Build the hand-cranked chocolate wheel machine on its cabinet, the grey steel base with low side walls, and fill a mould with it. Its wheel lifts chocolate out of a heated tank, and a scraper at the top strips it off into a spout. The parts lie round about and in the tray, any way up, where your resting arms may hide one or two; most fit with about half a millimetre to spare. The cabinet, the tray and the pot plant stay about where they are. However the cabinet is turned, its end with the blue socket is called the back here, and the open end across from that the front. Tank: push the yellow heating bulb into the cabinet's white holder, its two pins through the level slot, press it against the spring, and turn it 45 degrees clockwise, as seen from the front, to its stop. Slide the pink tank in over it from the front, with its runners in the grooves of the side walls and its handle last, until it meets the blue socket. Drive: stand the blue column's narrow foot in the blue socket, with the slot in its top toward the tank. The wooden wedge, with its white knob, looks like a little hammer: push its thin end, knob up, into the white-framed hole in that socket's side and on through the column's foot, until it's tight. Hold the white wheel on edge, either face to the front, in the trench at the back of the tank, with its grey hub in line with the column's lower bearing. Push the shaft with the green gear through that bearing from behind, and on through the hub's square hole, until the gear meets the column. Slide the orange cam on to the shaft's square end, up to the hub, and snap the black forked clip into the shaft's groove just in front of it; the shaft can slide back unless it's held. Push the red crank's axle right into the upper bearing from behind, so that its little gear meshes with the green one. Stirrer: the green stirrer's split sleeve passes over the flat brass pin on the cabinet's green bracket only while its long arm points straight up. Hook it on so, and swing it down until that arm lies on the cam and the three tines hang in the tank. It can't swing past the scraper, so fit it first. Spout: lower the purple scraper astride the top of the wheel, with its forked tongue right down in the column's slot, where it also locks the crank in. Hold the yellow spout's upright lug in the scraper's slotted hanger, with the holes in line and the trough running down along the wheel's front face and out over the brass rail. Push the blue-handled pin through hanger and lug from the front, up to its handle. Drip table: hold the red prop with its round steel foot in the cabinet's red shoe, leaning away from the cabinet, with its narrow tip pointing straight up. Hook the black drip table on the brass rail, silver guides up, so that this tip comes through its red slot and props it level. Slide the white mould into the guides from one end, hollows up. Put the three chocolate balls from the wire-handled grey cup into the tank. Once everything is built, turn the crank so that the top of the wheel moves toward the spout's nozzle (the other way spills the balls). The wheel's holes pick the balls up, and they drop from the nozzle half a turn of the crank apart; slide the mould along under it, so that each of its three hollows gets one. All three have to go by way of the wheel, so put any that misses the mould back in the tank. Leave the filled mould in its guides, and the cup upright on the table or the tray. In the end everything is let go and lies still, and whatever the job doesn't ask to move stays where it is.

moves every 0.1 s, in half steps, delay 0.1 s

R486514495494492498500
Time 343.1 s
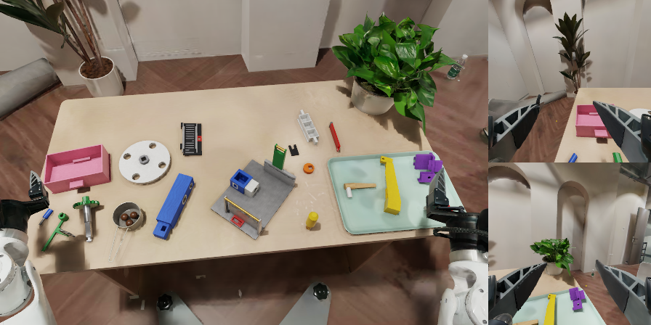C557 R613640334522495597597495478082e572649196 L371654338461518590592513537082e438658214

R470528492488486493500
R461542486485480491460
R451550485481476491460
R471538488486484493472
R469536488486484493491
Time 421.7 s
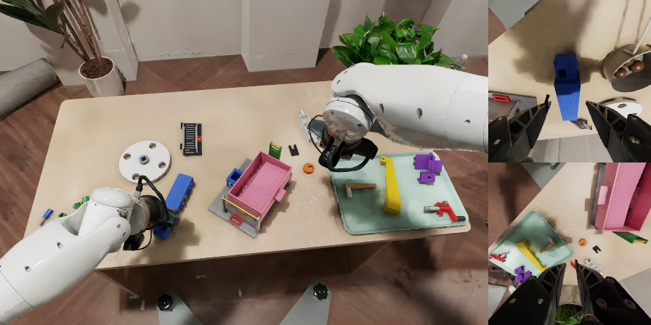C557 R555657358515596524415500553014e586554288 L451691338515586548405500531058e393619245

L503518508
L507534516498498500500
L505528512
L503522512
L503524512
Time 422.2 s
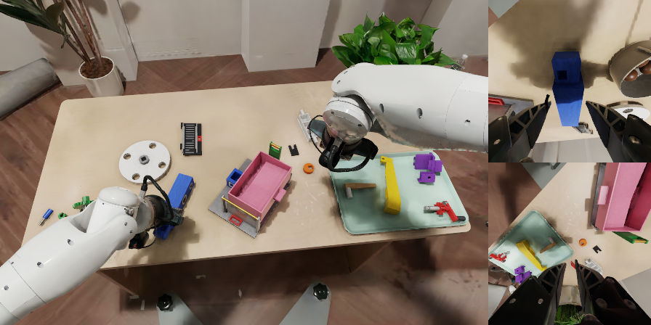C557 R555657358515596524416500553014e587554287 L452695340515587547405500530058e395621247

L505524510e507502518
L503518510e503496516
L502514506
L502512504
L501512508
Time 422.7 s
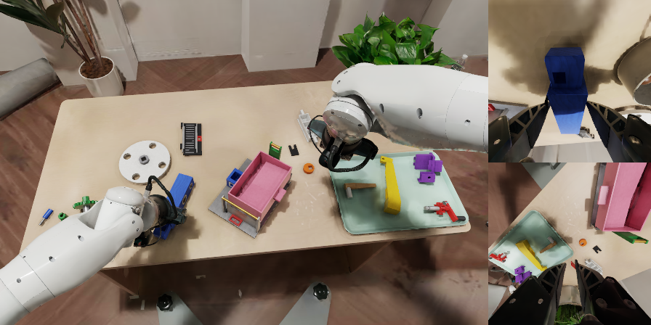C557 R555657358515596524415500553014e587554288 L452700342515587547405500530058e397622250

L501514508
L503514508
L502510504
L502504502500500500460
L500502502500500500460e498492506
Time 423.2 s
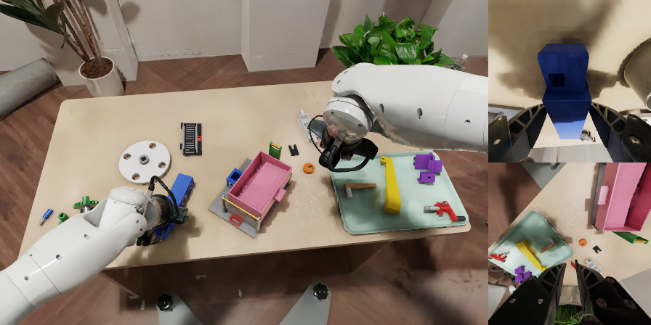C557 R555657358515596524416500553014e587554288 L453702343515587547405500530051e398624251

L500502502500500500460e498492506
L498502500500500502460
L496502500500500500460
L498502500500500500460
hold
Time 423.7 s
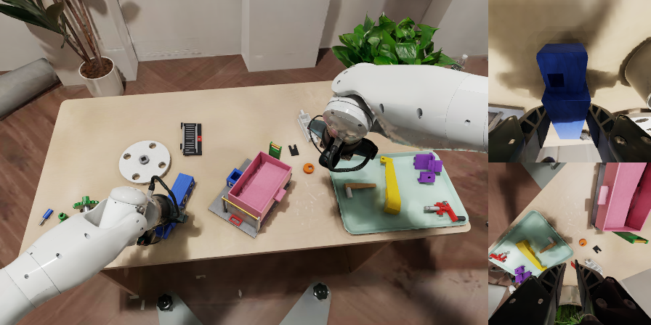C557 R555657358515596524416500553014e587554288 L453702344515587547405500530042e398623252

hold
hold
hold
R487494487501496510500 L500482500500510498490
R474488474501492520500 L500462500500518498490
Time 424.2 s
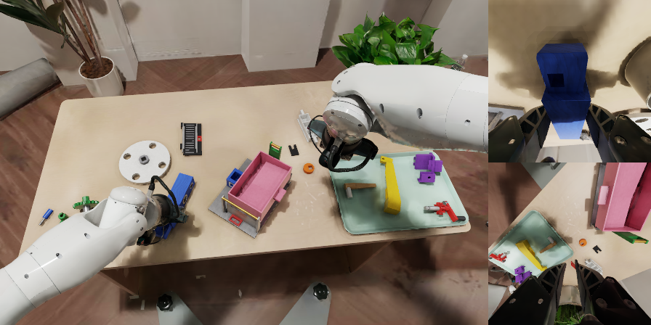C557 R555657357514596524415499553014e588554287 L453702343516587547405501532042e397622252

R466480468500488528500 L500448500504528496490
R460474465502484532500 L510446495506536494490
R458474463502484534535 L507452484504536494490
R458474461502486534535 L513454477504538494490
R460474461502486534522 L514458473504538494490
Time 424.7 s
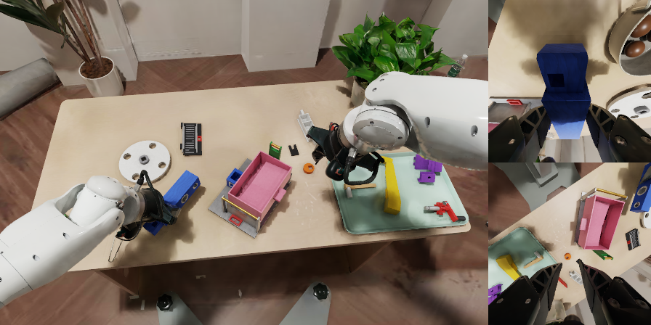C557 R545653348485596523412476542037e600556278 L455691341533585542418504557042e393613249

R460474461500486534505e557538459 L516462469504538492490
R460476463500486534500e553544461 L516464467504536492490
R456476463502486536500 L516464465504536494490
R458478459500486534500 L518464467504538494490
R460478459500486534500 L518466467504538494490
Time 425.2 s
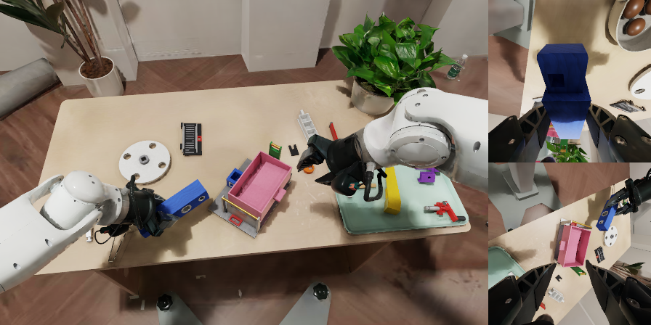C557 R535647338454586519419450530050e613565268 L459682331551581529444506582042e390607246

R460476461502486534500 L516468467504536494490
R460478461500486532500 L514468465504536492490
R458478461500484532500 L514466467504538492490
R458480461500484534500 L514468467504538494490
R458482459498486534500 L518466471506536494490
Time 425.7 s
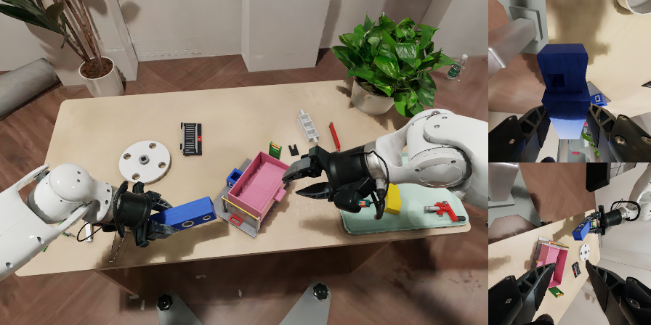C557 R524641328427568511434427518050e619574262 L463675321563577511476505597042e389604246

R458484459498486532500 L520464469504536494490
R456486461500486532500e506532502 L518460471504538494490
R456488463498484532500e501530510 L520458475504538492490
R452494465498484532500 L519456481504538492490
R449502475498486532500 L519456483506538494490
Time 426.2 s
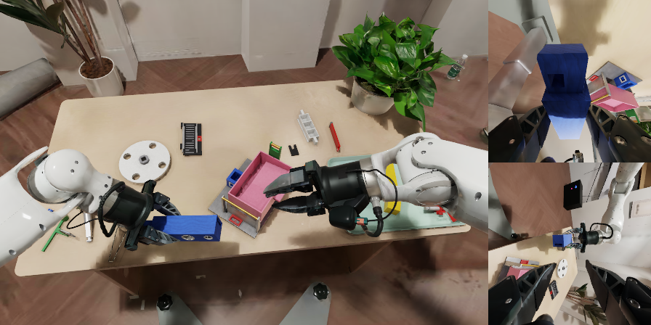C557 R512636318409543499458410510050e620581263 L467666312568573490511503599042e390604250

R455510481496488526500 L521454487506536492490
R461516490497488520500 L521452489504538492490
R476510495499494510500 L522440499504526494490
R492506498 L528430508504514496490
L522442507502508498490
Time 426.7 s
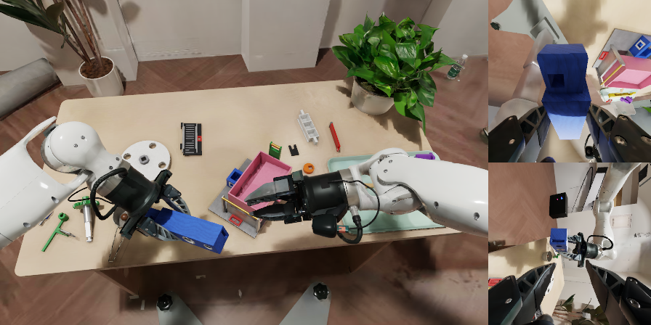C557 R504637315404526491473404508050e616584272 L472653309566570473539499592042e394604258

L525446514
L527448518e510470529
L523456515e507468522
L517488519
L521502523
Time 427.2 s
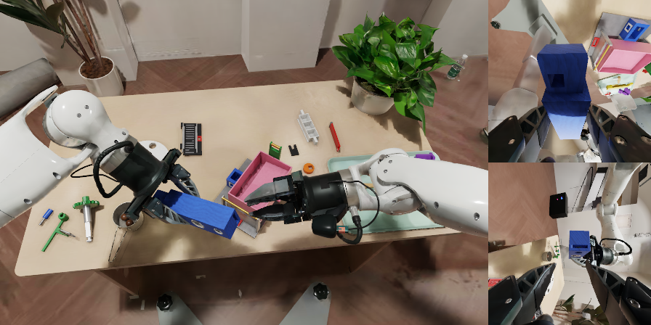C557 R504637315404526491474404508050e616584272 L478642313566570472541498591042e396599264

L519506521
L511502513
L507504508e503480510
L507508510e503476510
L503510508
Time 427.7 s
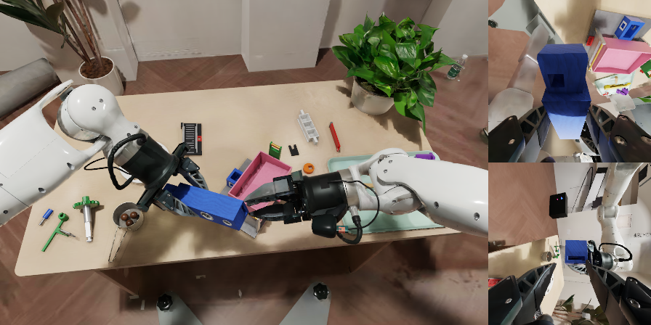C557 R504637315404526491474404508050e616584272 L481643317566570472541498591042e399599269

L506508506
L507506508
Re496492506 L507508508
Re496490506 L506506504e503484508
L504502502e502482504
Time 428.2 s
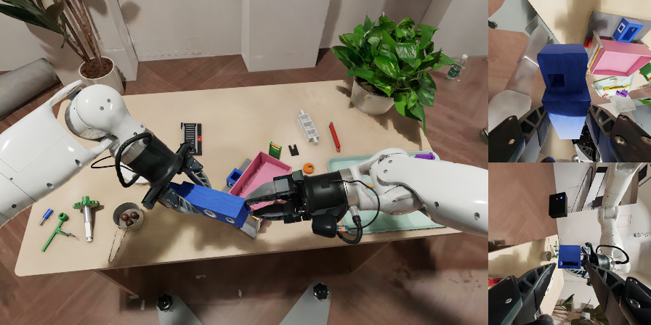C557 R504637315404526491474404508050e616583272 L483646319566570472541498591042e400598271

hold
hold
L502496498
L502496498
hold
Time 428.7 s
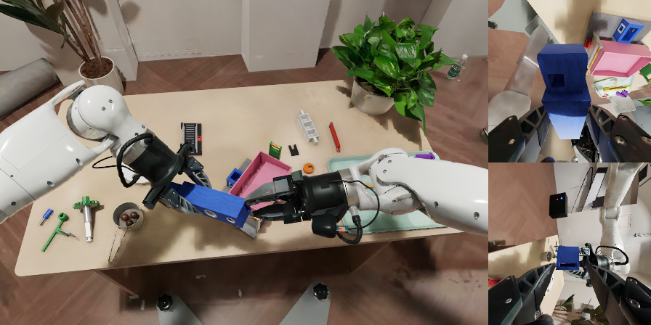C557 R504637315404526491474404508050e616583273 L483646319566570472541498591042e400596271

hold
hold
R484508501
R470514500498500500500
R476514497
R480510497
